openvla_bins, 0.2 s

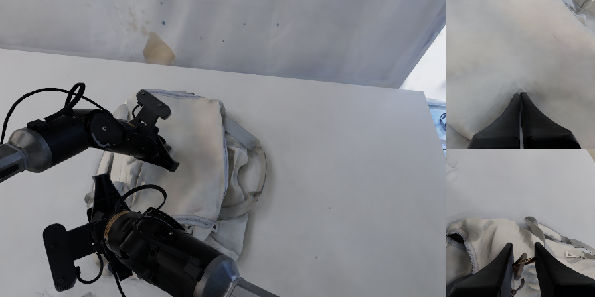R -213 125 480, -61 8 79, -21 -98 -6, 23. L -131 0 618, 33 14 93, 76 55 -35, 0. Camera 640, 0 -54 -84

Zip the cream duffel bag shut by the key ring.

127 128 129 128 128 127 0 128 128 128 128 127 129 0
